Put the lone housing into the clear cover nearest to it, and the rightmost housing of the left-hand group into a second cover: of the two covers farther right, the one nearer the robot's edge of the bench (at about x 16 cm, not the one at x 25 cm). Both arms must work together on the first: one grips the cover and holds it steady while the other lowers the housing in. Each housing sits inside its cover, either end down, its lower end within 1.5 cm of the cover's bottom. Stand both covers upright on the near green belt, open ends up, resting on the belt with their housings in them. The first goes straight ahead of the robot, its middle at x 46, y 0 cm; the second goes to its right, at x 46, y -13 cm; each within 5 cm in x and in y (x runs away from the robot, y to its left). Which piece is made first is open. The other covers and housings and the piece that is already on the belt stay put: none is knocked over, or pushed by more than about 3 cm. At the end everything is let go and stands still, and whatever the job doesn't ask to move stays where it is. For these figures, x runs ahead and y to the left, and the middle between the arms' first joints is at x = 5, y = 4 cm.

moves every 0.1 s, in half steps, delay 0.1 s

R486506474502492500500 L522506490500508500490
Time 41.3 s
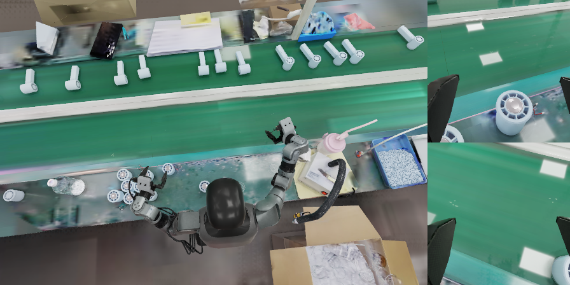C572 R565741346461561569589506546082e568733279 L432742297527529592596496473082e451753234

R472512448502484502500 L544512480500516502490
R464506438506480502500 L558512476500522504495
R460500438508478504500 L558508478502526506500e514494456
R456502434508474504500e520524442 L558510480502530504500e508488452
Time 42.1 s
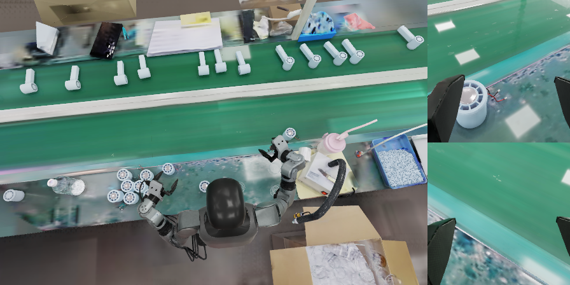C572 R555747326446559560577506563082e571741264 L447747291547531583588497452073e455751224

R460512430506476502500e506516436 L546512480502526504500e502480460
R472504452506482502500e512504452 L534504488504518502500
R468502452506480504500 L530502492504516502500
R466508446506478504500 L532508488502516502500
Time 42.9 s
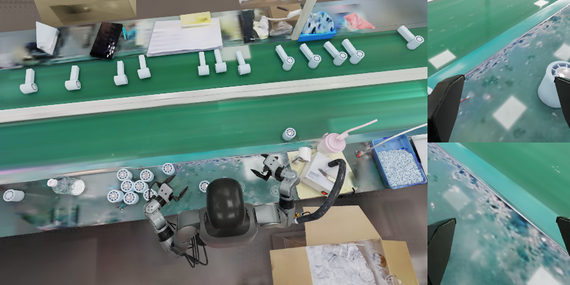C572 R544753305432555547560505580082e570746244 L460751285564533569574498433073e456746215

R466506452506480504500 L530508488502514502500
R464514442506478504500 L534514484500516502500e492476478
R460520430504476504500e492478426 L540516480500520504500e486472476
R472510454504482504500e508472450 L528508488502516500500
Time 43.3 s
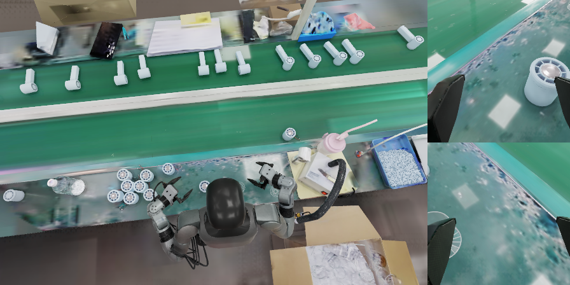C572 R538756294425554539548503588082e569744233 L466754282571535561566498425073e456744213

R472506460504484504500 L526506492504512500500
R472508462504486506500 L524508490500512500500
R474514456502486504500 L526510488500514502500e488482490
R480512462504486502500e506472466 L524508488500512502500e484480490
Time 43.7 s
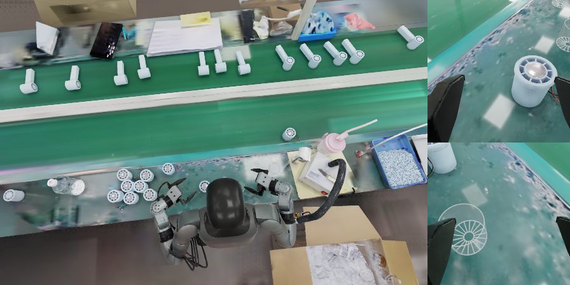C572 R534758288421551534541502591082e569740227 L470755281575534557561498421073e455742211

R488508474502492502500e514470476 L516504492502508500500
R488506478500494504500 L514502496502506498500
R486502482500496506500 L512504494500506500500
R490504480498496504500 L510506494500506502500e488486496
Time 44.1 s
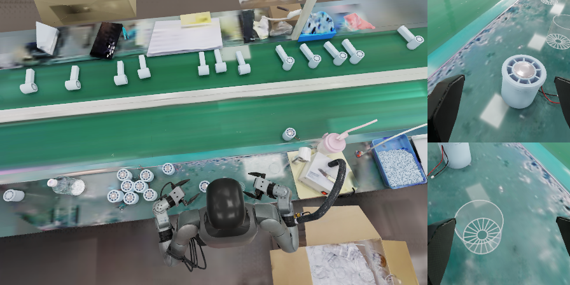C572 R531759284420551530535500594082e570737223 L473757279578534553557498418073e454740210

R494506482498496502500 L508506494500506502500e486484496
R496506482e508480488 L508504494
R498506486e510480490 L508500498502502498500
R496504486 L506500496
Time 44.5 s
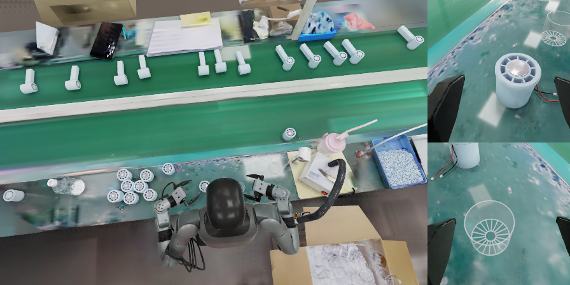C572 R530760281419551528532499595082e570736221 L475758278579534550554499416073e452739209

R492502486498500504500 L508502496500502500500
R494504486 L506504496
R498502490 L504502498
R500502494 Le494490496
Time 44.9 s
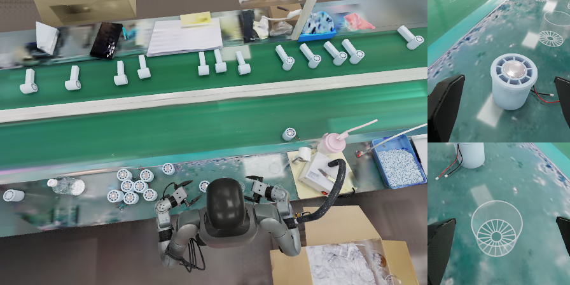C572 R529760280418550527531499595082e570734220 L476758278580534549553498415073e452739209

R502502494 Le492490496
R502502494
R502502494
hold
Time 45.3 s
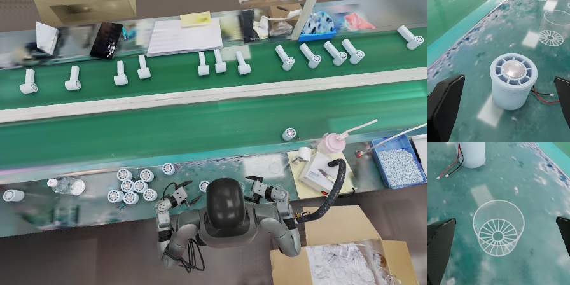C572 R529761279418550527532500595082e570734220 L476758278580535549553499415073e451738209

hold
hold
hold
R492522500 L516516504
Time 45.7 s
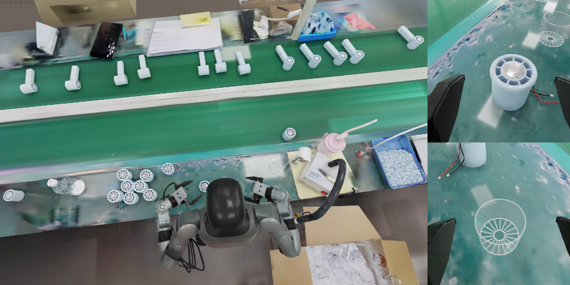C572 R529761279418551527532501595082e570734220 L476758278580534550553499415073e452738209

R484544500 L532532510
R478554500 L540540514
R476552500 L540540514
R478540502 L534532512
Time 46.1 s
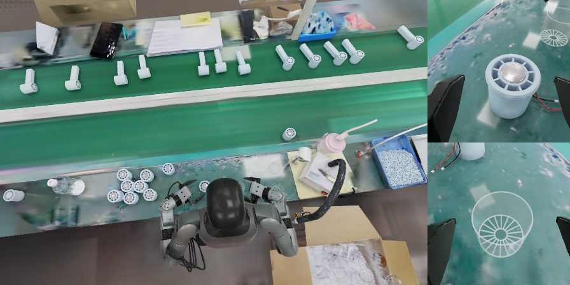C572 R526768279418550528533501594082e568736220 L482764280580534550554499416073e453741210

R482532502 L530524510
R486522502 L522516508
R488516500 L518512508
R490508500500498502461 L510508504500500502462
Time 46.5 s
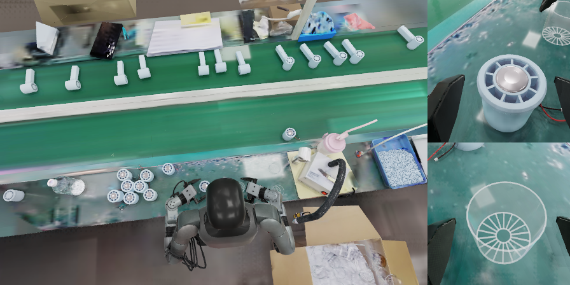C572 R524773280418551528533501594082e567738221 L485767281580535550553499415073e455743212

R494504500502498502461 L506504502500500502462
R496500500502498500476 L504502502500500500476
R496500500502498500488 L504500502500502500489
R496500500500498500488 L504500500500502500489
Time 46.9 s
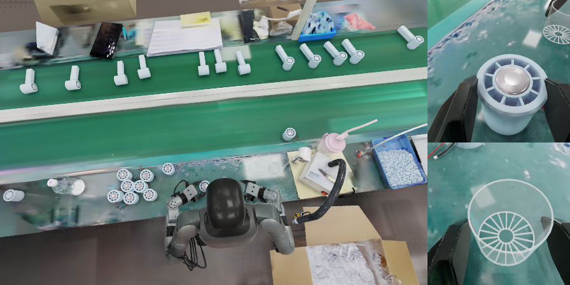C572 R524774280418550528532501595056e566739221 L486767282579535550553499415047e455743212

R496498500500498500488 L504500500500500500489
R494490502 L506486502
R494480504 L508472504
R488464510 L518448514
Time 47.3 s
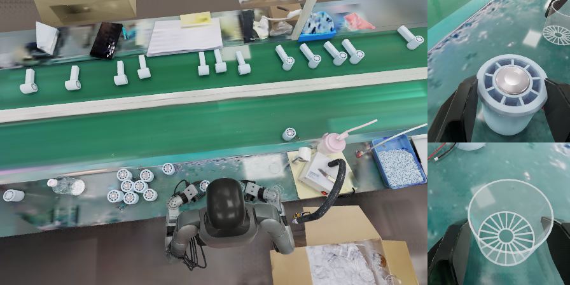C572 R523773280418551528532501595056e566739222 L486767282579535550553499415047e455744213

R484454516 L524432522
R486464512 L518450516
R492482504 L508476504
R498494498 L500494500
